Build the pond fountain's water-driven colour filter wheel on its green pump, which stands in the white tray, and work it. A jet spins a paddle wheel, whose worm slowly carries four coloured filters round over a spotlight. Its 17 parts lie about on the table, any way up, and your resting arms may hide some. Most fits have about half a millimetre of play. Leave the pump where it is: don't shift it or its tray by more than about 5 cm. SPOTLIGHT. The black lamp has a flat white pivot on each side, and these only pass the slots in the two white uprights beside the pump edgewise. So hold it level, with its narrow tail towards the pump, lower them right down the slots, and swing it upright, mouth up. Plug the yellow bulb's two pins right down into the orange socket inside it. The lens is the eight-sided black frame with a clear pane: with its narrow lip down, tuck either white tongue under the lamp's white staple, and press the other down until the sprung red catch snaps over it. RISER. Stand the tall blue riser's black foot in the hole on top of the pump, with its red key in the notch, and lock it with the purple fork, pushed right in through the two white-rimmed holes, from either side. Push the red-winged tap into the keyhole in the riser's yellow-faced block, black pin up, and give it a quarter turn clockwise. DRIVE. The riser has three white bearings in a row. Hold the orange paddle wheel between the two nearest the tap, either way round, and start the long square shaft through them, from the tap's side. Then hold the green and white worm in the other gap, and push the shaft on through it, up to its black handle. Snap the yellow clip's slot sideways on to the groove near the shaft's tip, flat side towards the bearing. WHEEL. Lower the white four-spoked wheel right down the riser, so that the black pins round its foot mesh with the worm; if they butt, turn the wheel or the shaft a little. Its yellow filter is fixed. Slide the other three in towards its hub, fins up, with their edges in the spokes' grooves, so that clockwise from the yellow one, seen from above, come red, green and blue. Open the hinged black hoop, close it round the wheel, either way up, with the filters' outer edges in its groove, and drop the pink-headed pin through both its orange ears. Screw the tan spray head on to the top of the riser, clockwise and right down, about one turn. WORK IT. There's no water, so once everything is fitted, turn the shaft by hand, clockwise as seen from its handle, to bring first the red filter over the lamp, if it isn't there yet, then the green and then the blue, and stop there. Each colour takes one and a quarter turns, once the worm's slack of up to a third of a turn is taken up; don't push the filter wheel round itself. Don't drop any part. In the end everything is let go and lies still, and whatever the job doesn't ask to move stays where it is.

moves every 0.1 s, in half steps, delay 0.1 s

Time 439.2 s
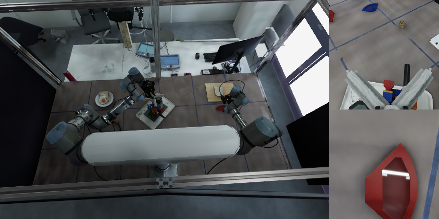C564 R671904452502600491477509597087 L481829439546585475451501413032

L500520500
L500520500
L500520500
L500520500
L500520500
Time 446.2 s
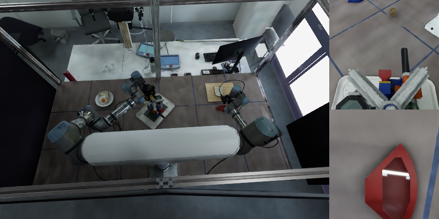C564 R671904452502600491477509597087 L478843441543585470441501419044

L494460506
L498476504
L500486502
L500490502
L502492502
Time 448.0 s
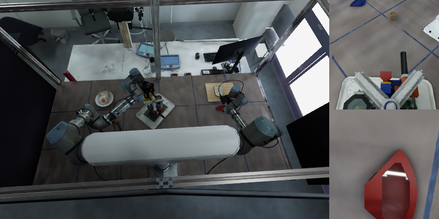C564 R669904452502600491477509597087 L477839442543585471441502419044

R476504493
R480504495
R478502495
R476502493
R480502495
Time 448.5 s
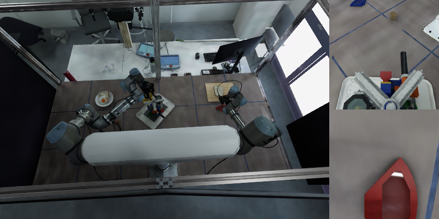C564 R665904451502600491477509597087 L477839442543585471441502419044

R478502493
R476504493
R480504493
R486508495
R492514496
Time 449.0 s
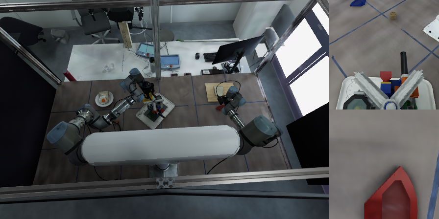C564 R662905450502600491477509597087 L477839442543585471441502419044

R496520496
R498522496
R498520498
R498520498
R498518498
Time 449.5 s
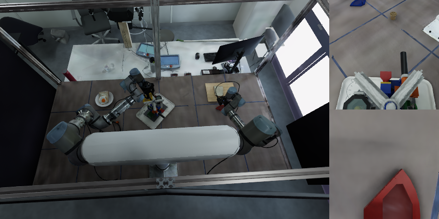C564 R662908449502600491477509597087 L477839442543585470441501419044

R498518498
R500514500
R500514500
R500512500
R500512500
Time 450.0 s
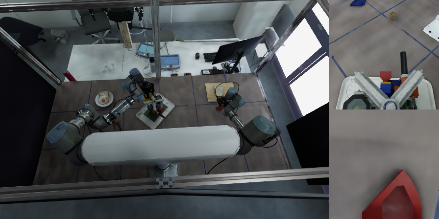C564 R662909449502600491477509597087 L477839442543585470441501419044

R498512498
R498510500
R498510500
R498510500
R500510500
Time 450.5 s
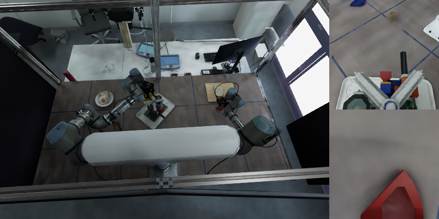C564 R662911449502600491477509597087 L477839442543585470441501419044

R500510498
R500510498
R500510498
R498508500
R498508500
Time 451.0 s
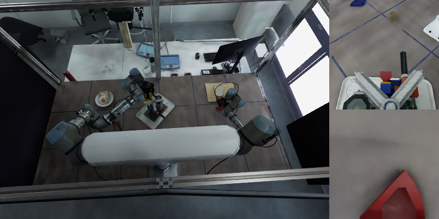C564 R662912449502600491477509597087 L477839442543585470441501419044

R498508500
R498508500
R500508500
R500508500
R500506500
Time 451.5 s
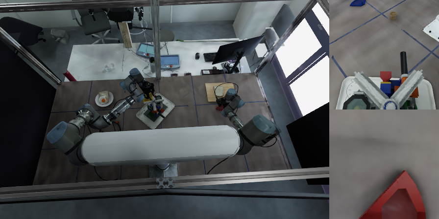C564 R662913449502600491477509597087 L477839442543585470441501419044

hold
hold
hold
R498500500500500500460
R498500500500500500460
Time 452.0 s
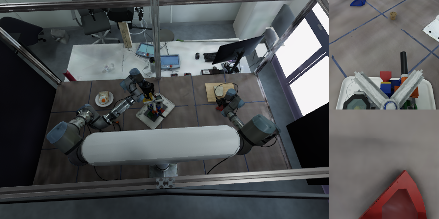C564 R662914449502600491477509597087 L477839442543585470441501419044

R498500500500500500460
hold
R500494498500500500460
R502494498500500500460
R502494498500500500460
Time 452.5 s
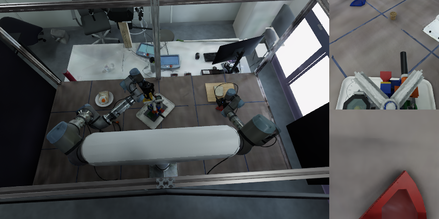C564 R662914449502600491477509597083 L477839442543585470441501419044

R502496498
R502496500
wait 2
R502472500
R502448500
R500406500
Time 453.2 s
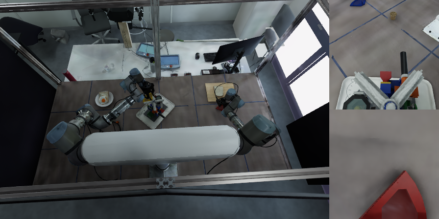C564 R662911449502600491477509597083 L477839442543585470441501419044

R500372498
R500392498
R500420498
R500454498
R498478500
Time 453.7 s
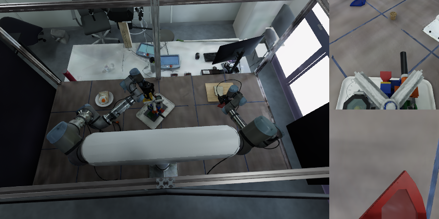C564 R662897449502600491477509597083 L477839442543585470441501419044

R498490500
R498496500
hold
hold
hold
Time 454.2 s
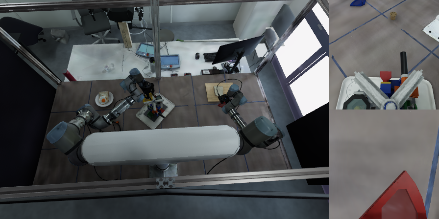C564 R662895449502600491477509597083 L477839442543585470441501419044

hold
R478482493506496506490
R457464485513494513490
R421436475525488521490
R392414466532484530490
R370400458540480536490
R356392454542478541490
R386414463532482532490
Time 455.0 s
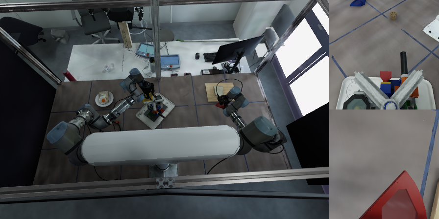C564 R648884445488599506470491595083 L477839442543585470441501419044

R384412461534482534490
R380408461534482534490
R368400458540480538490
R356392454542478541490
R388414463534482532490
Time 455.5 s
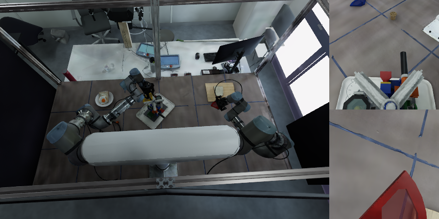C564 R630870439469592522464467587083 L477839442543585470441501419044

R384412461534482532490
R382408461536482534490
R368398458538480536490
R358390454542478541490
R388414463532482532490
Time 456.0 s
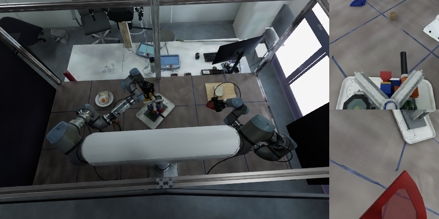C564 R609854433449578536464442573083 L477839442543585470441501419044

R386410461534482534490
R382406461534482534490
R370398456540480538490
R360388454542478541490
R390412464532484532490
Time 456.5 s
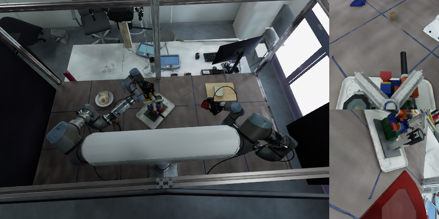C564 R591840427432559543470424557083 L477839442543585470441501419044

R388410461534482534490
R382406459534482534490
R370396456540480538490
R359388452542478541490
R390412462534484532490
